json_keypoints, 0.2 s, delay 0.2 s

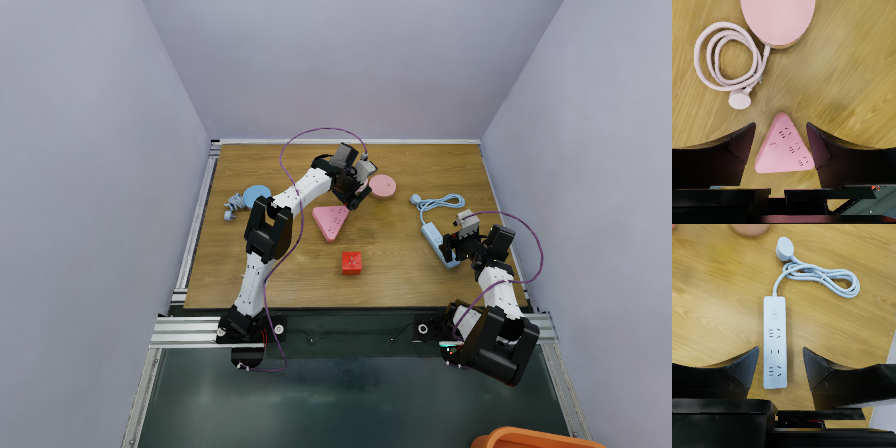R 263 -334 69, 78 29 -56, 39 -92 7, 69. L 429 -5 81, 31 -45 -84, -82 -58 1, 79. Camera -162 59 955, 49 -2 -87, -1 -100 1
{"right": {"points": [169.2, -368.4, 135.9, 245.1, -292.8, 65.9, 280.1, -374.2, 72.4]}, "left": {"points": [392.0, 48.7, 181.4, 388.5, -33.3, 80.9, 469.2, 23.6, 80.2]}}

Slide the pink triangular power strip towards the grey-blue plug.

{"right": {"points": [156.6, -366.1, 162.0, 225.1, -283.4, 92.2, 263.9, -364.1, 92.1]}, "left": {"points": [391.4, 49.1, 184.2, 388.6, -33.2, 84.1, 469.0, 23.5, 83.5]}}
